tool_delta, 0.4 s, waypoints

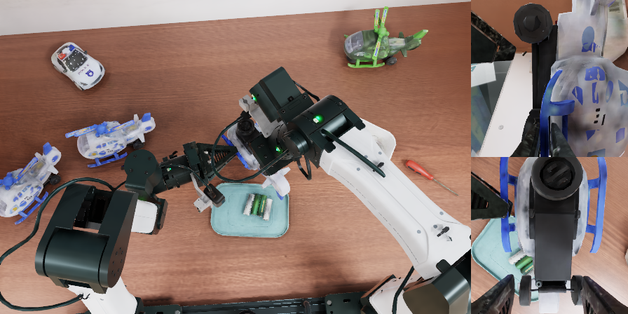R 63 699 253, -21 96 20, 80 5 60, 45. L -11 747 265, 94 1 35, -1 100 -2, 6. Camera 900, 0 95 32, 100 0 0

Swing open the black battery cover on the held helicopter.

R499503530506498503501 L500501500500500500494
